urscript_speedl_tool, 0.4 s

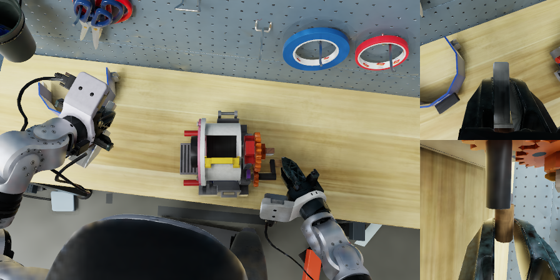R 148 738 124, -34 47 81, 0 -87 50, 15. L -182 641 202, 27 80 54, 88 2 -47, 13. Camera 811, 0 97 23, 100 0 0

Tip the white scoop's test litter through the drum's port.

speedl(in_tool([0.000, 0.000, 0.000, 0.00, 0.00, 0.00]), a=5) # right
rq_move(228) # right
speedl(in_tool([0.143, 0.162, 0.000, -0.63, 0.08, 0.82]), a=5) # left
rq_move(255) # left
